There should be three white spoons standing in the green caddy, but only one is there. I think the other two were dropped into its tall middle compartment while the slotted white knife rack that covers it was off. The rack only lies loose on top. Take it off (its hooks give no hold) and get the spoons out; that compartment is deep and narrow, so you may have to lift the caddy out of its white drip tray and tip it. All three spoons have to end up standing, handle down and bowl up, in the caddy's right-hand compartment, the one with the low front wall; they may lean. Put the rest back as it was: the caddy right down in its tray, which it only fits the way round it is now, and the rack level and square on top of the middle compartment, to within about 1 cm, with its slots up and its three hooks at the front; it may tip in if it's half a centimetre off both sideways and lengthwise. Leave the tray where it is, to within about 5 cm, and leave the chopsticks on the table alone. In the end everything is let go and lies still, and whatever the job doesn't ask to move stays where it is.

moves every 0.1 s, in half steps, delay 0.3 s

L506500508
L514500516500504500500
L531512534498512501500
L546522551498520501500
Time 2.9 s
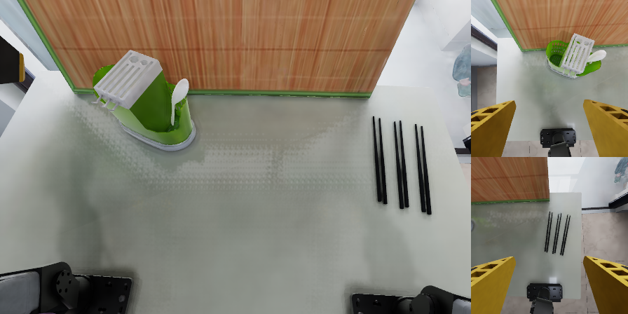C564 R584560299499590543600504494093 L410557308505587549600499492093

L556532562499526503500
L555538565502526504500
L553540561502526504500
L554542559502528504500
L557542561501530502500
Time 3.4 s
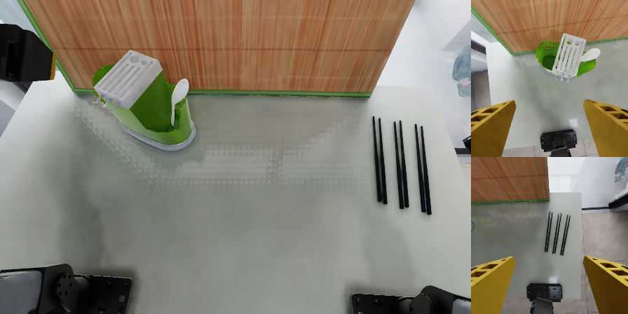C564 R584560299499590543600504494093 L418561315511588546598498481093

L556540558501530502500
L548540551500526500500
L541534540500522500500
L535528532502518499500
L532526527501516497500
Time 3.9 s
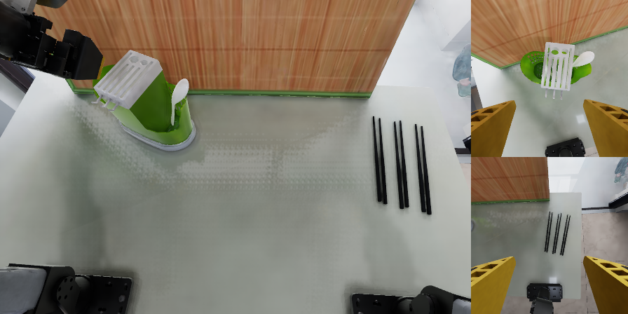C564 R584560299499590543600504494093 L428570326516589542594500465093

L526522519501514497500
L520524515498510496500
L518524511498508496500
L518526511498508496500
L519524509498508496500
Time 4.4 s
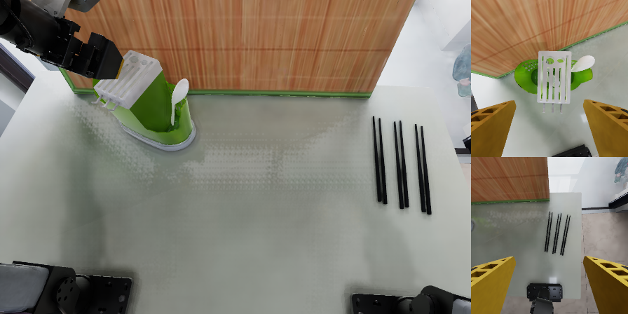C564 R584560299499590543600504494093 L432574331518589541591501458093

L519524509498508496500
L519524509498506496500
L517522508498506496500
L516520506496506497500
L515516504496506497500
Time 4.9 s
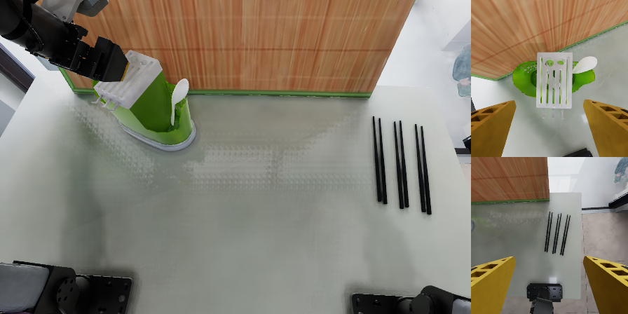C564 R584560299499590543600504494093 L432576332518589542590501457093

L514514502496506497500
L514512502498506496500
L514510502498504496500
L512510501498504496500
L511510499496504497500
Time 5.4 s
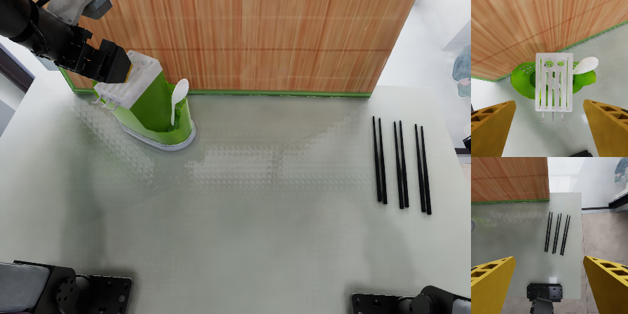C564 R584560299499590543600504494093 L433578333518589542590501457093

L509510500
L509510500
L509508500
L508506498
L508504498
L508504498
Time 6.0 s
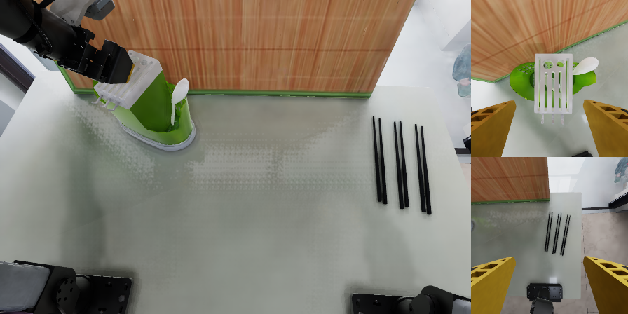C564 R584560299499590543600504494093 L433579334519589541590501457093

L508504498
L508504498
L508504498
L508504498
L506504499
L504502498
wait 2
L505510502
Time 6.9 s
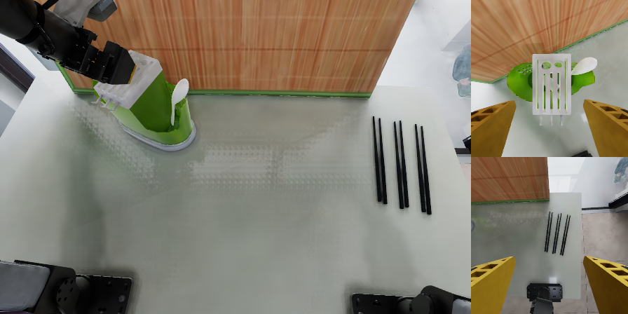C564 R584560299499590543600504494093 L434579334520589540590500456093

L508520507
L515542517
L520562528
L519564531
L515554533
L506530528506496499500
L502514523508496498500
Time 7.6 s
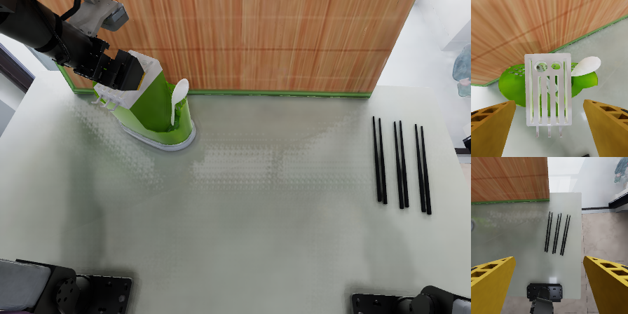C564 R584560299499590543600504494093 L437586335521590538588499453093

L500506515506494499500
L500504509504494498500
L498504505502494499483
L497504504500494500483
L496504502500494500490
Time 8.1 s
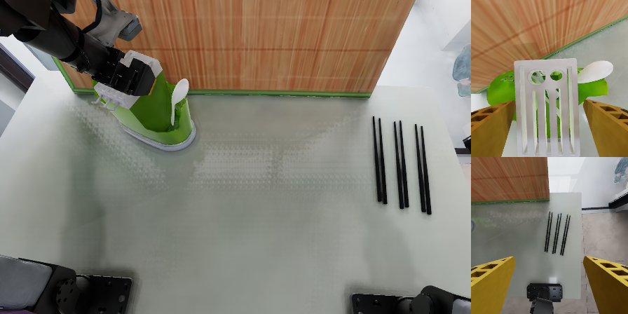C564 R584560299499590543600504494093 L438591339522589539588500452093

L496504502
L496504502
L498504501
L498504501500494500479
L496504502500494500479
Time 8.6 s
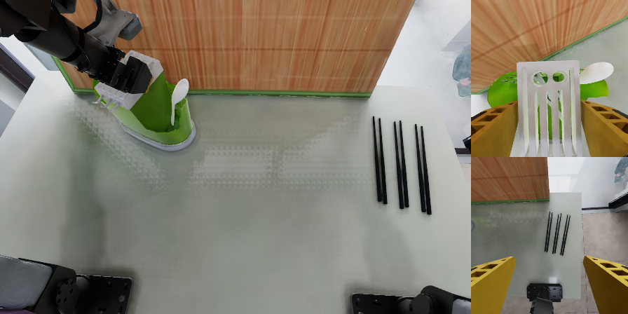C564 R584560299499590543600504494093 L439591339522589540588500452077

L496504502500494500480
L496504502500494500480
L496504502500494500480
L496500502
L498498501
L497474499
L497450499
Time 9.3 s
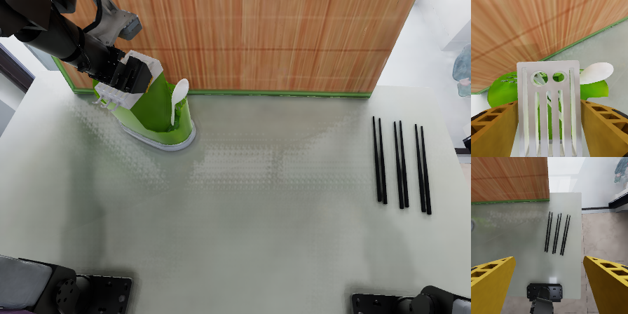C564 R584560299499590543600504494093 L439591339522589540588500453076

L455432484
L410422467
L364450444
L335464429
L344490425503508501490
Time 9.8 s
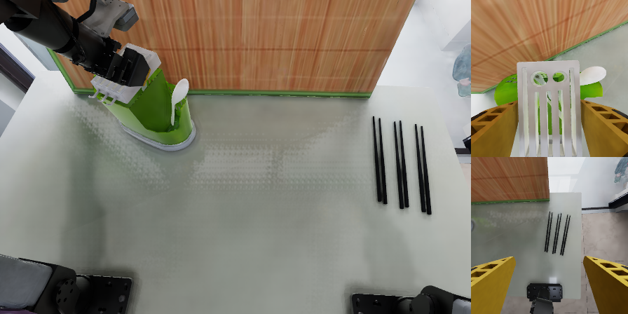C564 R584560299499590543600504494093 L437587340522589541589499454076

L362528421500514500490
L391574427499518498490
L412600439502518499490
L441616459511518499490
L458620482517518503490
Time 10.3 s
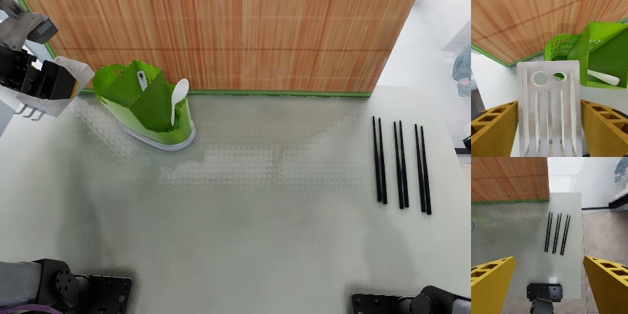C564 R584560299499590543600504494093 L403590329518590539592498462076

L476630500520516504490
L484638514520512504490
L488608521520508504490
L488568526518506505490
L484524532520504506490
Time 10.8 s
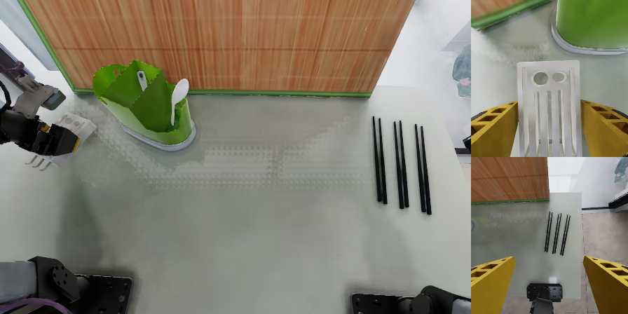C564 R584560299499590543600504494093 L393619318522592533590494457076

L485512529517504503490
L493510512509502500490
L497506504
hold
L500502496
